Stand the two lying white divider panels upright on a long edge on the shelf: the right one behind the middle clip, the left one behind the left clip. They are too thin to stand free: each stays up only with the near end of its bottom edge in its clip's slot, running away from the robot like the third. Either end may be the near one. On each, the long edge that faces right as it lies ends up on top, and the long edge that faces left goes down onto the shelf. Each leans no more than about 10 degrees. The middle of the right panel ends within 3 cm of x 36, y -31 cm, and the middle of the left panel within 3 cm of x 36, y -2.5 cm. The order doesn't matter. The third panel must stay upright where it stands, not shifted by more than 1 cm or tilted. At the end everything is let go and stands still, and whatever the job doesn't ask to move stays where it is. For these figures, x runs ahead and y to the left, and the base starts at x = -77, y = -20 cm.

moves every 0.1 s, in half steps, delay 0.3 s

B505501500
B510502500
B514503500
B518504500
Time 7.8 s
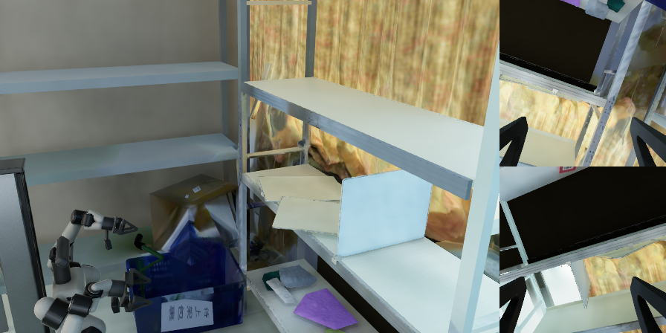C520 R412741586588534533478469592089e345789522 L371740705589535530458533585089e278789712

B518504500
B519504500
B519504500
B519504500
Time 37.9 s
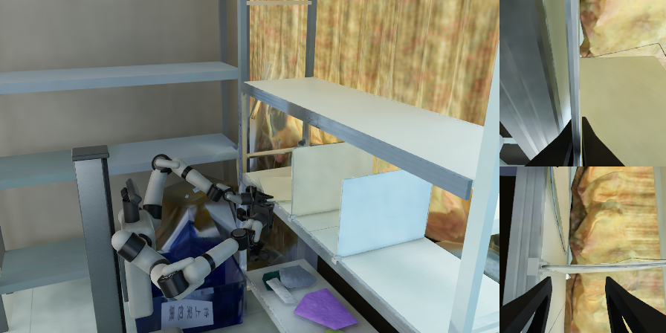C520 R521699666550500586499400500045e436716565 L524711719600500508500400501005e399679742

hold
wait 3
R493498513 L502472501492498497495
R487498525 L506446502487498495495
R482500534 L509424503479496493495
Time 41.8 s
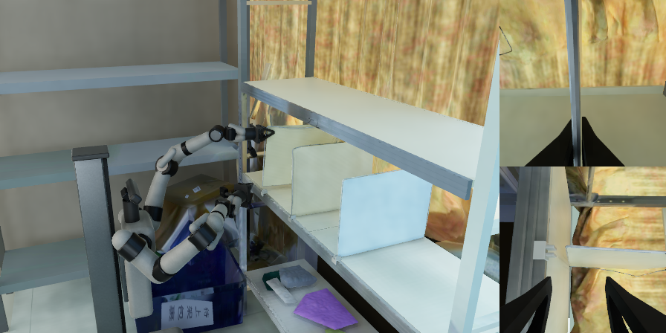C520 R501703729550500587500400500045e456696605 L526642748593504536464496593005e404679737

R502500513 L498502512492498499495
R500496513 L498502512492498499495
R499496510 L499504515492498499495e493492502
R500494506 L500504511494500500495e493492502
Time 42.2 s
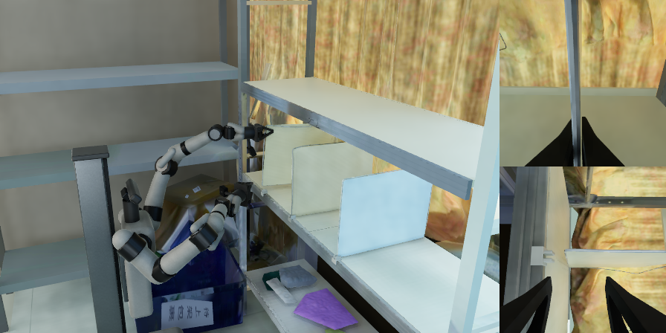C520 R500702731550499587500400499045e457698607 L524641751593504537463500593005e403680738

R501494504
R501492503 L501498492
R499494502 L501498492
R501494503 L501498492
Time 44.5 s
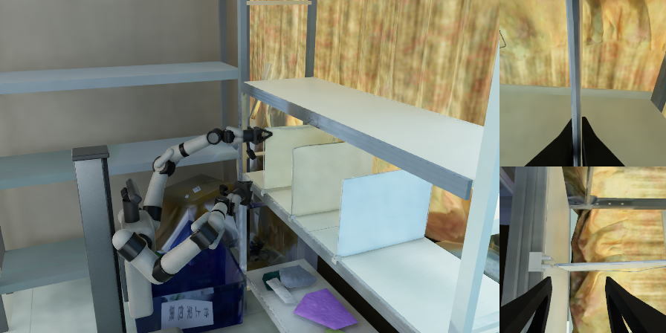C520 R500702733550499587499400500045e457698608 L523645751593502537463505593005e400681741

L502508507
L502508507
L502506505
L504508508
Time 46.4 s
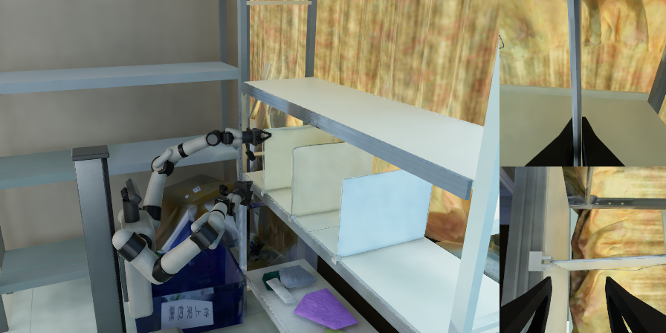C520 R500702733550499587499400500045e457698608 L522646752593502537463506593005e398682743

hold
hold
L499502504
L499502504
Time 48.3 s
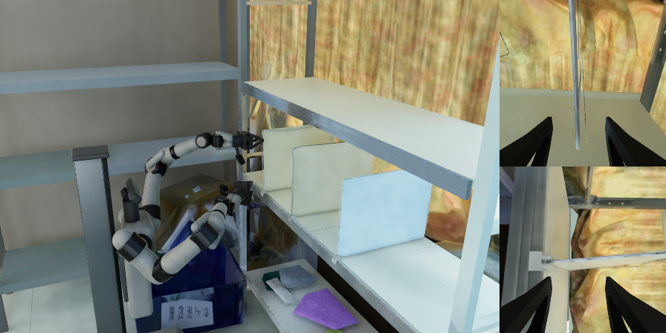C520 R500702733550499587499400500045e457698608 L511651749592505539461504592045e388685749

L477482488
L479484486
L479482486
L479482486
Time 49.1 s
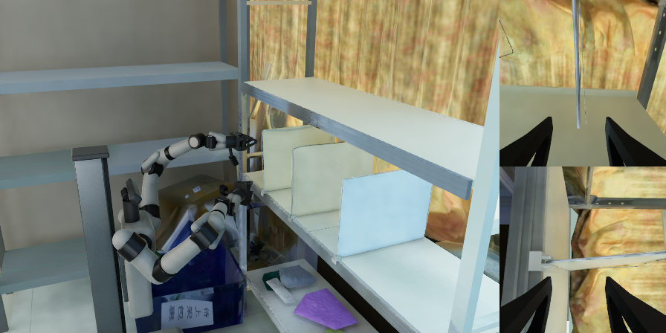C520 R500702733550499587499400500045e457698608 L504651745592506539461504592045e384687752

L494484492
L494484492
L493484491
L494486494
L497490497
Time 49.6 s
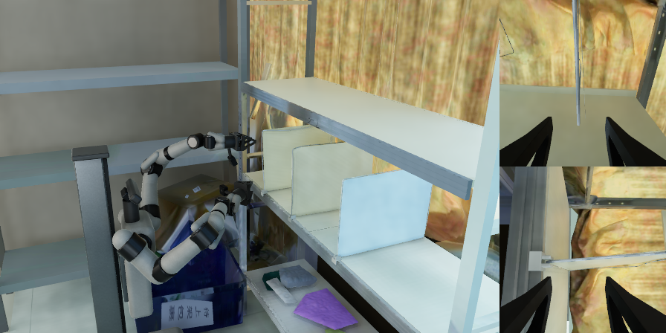C520 R500702733550499587499400500045e457698608 L503651745592506538461505592045e383687752

hold
hold
hold
hold
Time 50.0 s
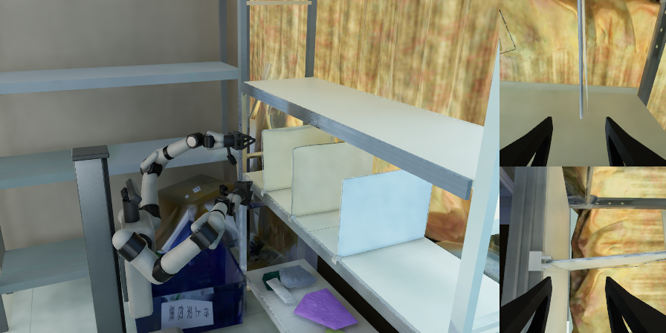C520 R500702733550499587499400500045e457698608 L502649744592505538462505592045e383687752

hold
hold
hold
hold
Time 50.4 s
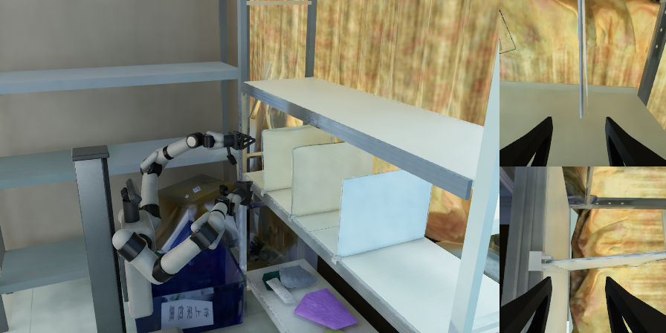C520 R500702733550499587499400500045e457698608 L502649744592505538462505592045e383687752

hold
hold
hold
hold
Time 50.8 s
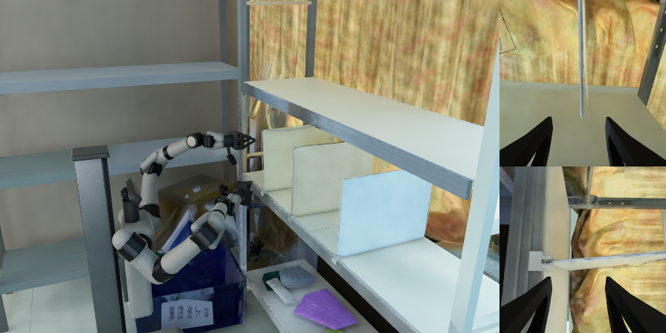C520 R500702733550499587499400500045e457698608 L502649744592505538462505592045e383687752

done
